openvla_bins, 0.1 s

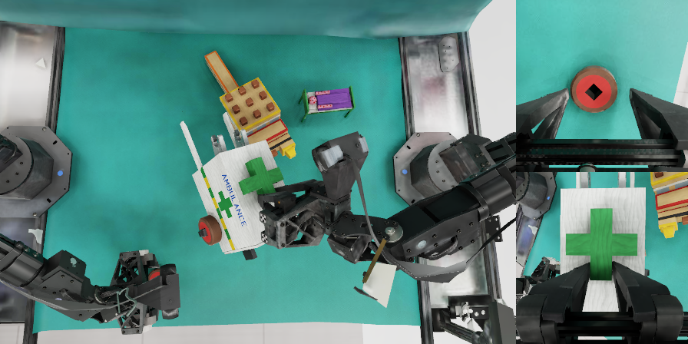R 20 39 550, -65 -22 73, 76 -27 59, 22. L -221 241 751, 22 16 96, 10 98 -19, 65. Camera 826, 5 -18 -98

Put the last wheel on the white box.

129 127 120 128 128 124 0 128 128 130 128 128 128 254
